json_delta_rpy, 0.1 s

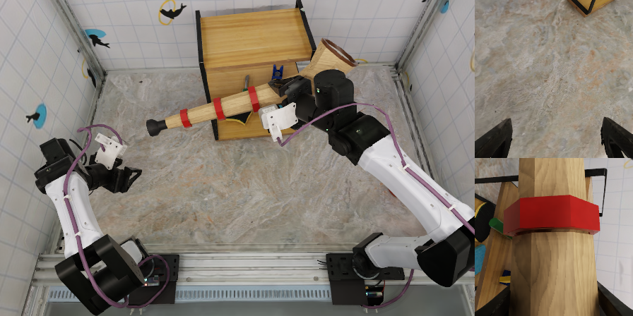R 334 -61 348, 71 61 -35, 29 20 94, 54. L 235 332 174, 57 -40 -72, -52 -85 6, 69. Camera -179 5 951, 49 3 -87, 0 -100 -4

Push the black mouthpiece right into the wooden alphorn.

{"right": {"position": {"x": 5.2, "y": 2.1, "z": 12.6}, "rotation": {"roll": 0.0, "pitch": -1.6, "yaw": 0.2}, "grip": 0.43}, "left": {"position": {"x": 0.9, "y": 3.7, "z": 1.8}, "rotation": {"roll": 0.2, "pitch": -0.1, "yaw": 1.8}, "grip": 0.73}}
